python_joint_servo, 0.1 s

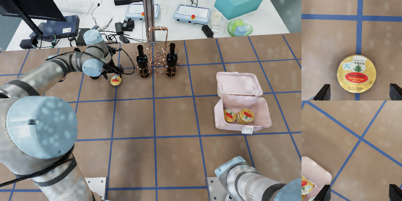R joints 27 -103 118 -106 -89 -6, 302 -649 231, -1 0 -100, -83 -55 1, 88. L joints -90 -126 -86 -59 89 -2, 681 246 55, -2 -1 -100, 3 -100 1, 88. Camera 183 -16 789, 41 4 -91, -2 -100 -5
right.servo_j([0.476, -1.796, 2.059, -1.844, -1.554, -0.100])
right.gripper.move(0.088)
left.servo_j([-1.571, -2.196, -1.493, -1.036, 1.556, -0.038])
left.gripper.move(0.088)

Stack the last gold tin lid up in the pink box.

left.servo_j([-1.574, -2.201, -1.489, -1.016, 1.573, -0.013])
